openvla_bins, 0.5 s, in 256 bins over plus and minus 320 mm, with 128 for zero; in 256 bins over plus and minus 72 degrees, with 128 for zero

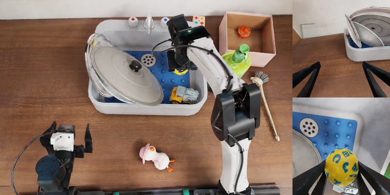R 126 -116 902, 3 18 98, 100 -8 -1, 55. L -234 91 760, 0 -79 62, 99 7 10, 99. Camera 894, 1 -36 -93

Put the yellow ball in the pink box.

164 92 129 150 121 75 36 128 128 128 128 128 128 253
